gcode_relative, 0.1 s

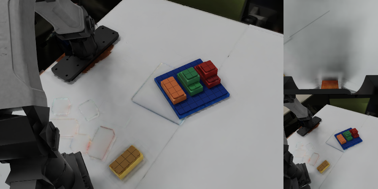R 223 -280 15, -1 2 -100, -46 -89 -1, 45. Camera 557 -349 605, -45 42 -79, 78 61 -12

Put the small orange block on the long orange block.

G91 G1 X0.1 Y-0.4 Z0.1 A0.0 B0.0 C0.3 S33.7
